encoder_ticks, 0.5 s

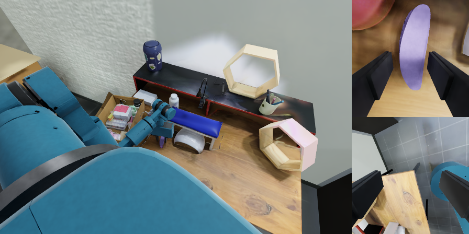R joints 124 -107 91 114 -22 -131 -102, 384 -414 254, 27 1 -96, -96 -3 -27, 72. L joints -95 -94 90 -95 3 99 -30, 393 466 28, 0 -1 -100, 50 -87 1, 43. Torso joints 432. Base. Head 43 50. Camera 48 42 886, 48 43 -77, 68 -73 1
3460,825,3087,3348,1795,556,884,72,970,981,3070,972,2086,3175,1710,43,432,0,0,2048,2535,2620

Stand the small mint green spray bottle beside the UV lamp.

3460,825,3087,3348,1795,556,884,72,971,983,3076,937,2086,3211,1707,44,432,0,0,2048,2535,2620
